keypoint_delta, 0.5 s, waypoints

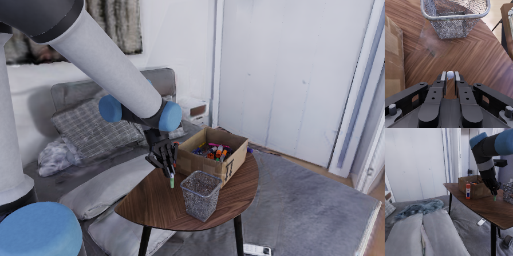R -72 457 655, 31 91 -26, -64 0 -77, 11. Camera 544, 0 42 91, 100 -1 0

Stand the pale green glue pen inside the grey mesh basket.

R505431499491501492505501510
